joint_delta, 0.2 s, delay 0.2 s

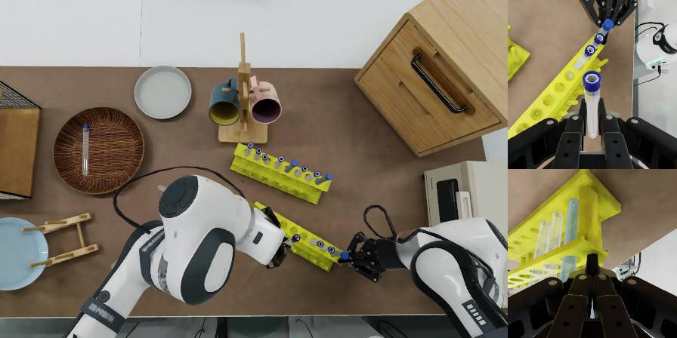R joints 1 -16 0 -150 42 111 50, 341 -224 104, -22 62 -75, -94 -33 1, 0. L joints -9 2 -29 -115 -42 115 62, 398 -50 218, -27 -53 -80, -92 -9 38, 14. Camera 464 36 897, 16 -3 -99, -1 -100 2

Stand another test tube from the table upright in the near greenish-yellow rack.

R501503502486500515488499 L502532489506370533764486
